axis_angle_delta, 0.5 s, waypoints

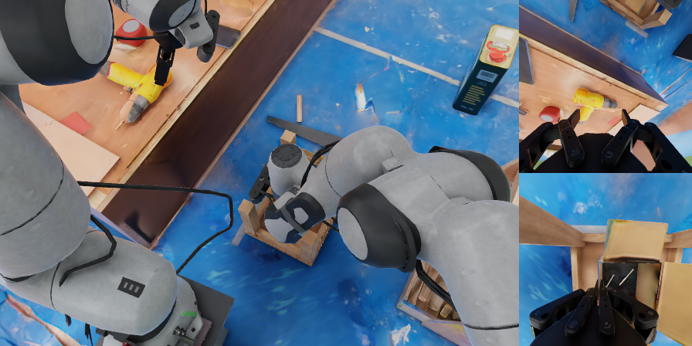R 376 172 89, -2 -1 -100, 99 -10 -2, 3. L 483 527 483, -14 40 -90, -95 -32 1, 86. Camera -4 3 1184, 39 25 -89, 38 -92 -9

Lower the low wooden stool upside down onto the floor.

right position: -0.1 0.2 -0.8; rotation: 0.34 -0.82 -0.46 0.8; gripper: 3.6
left position: 0.0 0.0 0.0; rotation: -0.51 -0.85 -0.14 0.1; gripper: 8.6
